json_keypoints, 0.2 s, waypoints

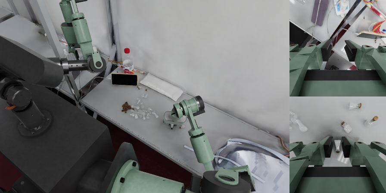R 448 -130 22, 36 17 -92, 41 -91 0, 21. L 415 437 231, 0 0 -100, 61 -79 0, 31. Camera -109 -328 953, 52 35 -78, 56 -83 0
{"right": {"points": [403.9, -149.7, 131.7, 439.2, -111.0, 21.8, 455.9, -148.5, 21.7]}, "left": {"points": [414.7, 437.2, 350.7, 430.7, 417.0, 230.7, 399.3, 457.6, 230.7]}}

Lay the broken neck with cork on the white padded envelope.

{"right": {"points": [403.1, -150.5, 138.9, 438.3, -110.9, 29.1, 455.7, -149.8, 28.9]}, "left": {"points": [428.0, 391.0, 332.6, 438.7, 367.2, 212.4, 419.3, 417.4, 212.8]}}
